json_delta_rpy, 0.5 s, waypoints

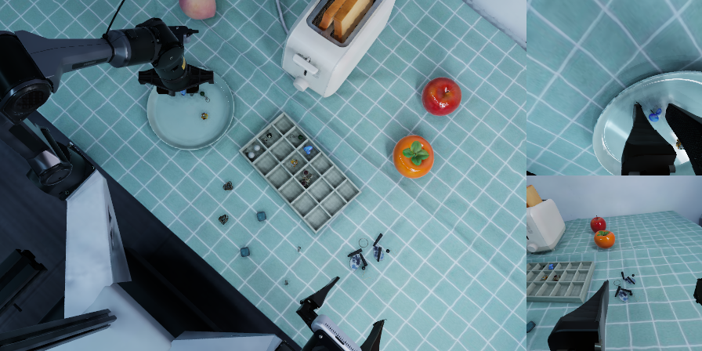R 172 -299 125, 93 0 -37, -4 -100 -7, 100. L 277 234 20, 0 0 -100, 67 -74 0, 32. Camera 113 -146 1030, 14 13 -98, 66 -75 -1

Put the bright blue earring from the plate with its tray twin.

{"right": {"position": {"x": 0.0, "y": 0.0, "z": 0.1}}, "left": {"position": {"x": -0.3, "y": -0.1, "z": 1.0}, "rotation": {"roll": 0.1, "pitch": 0.3, "yaw": -0.2}, "grip": 0.00}}
